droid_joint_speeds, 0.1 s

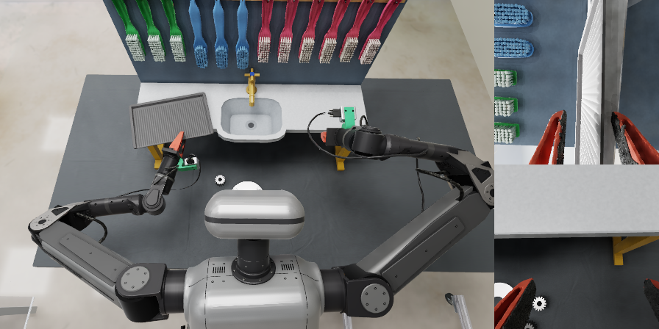R joints 63 124 -44 -15 -89 82, 436 -270 364, 58 -1 -81, -2 -100 0, 79. L joints -12 120 -37 123 65 -7, 473 221 298, 95 -30 1, 0 -3 -100, 33. Camera -17 24 1172, 41 -2 -91, -2 -100 1

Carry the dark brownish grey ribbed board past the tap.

[0.00, 0.00, 0.00, 0.00, 0.00, 0.00, 0.17, -0.02, -0.85, -0.56, 1.12, -1.66, -1.48, 0.65]
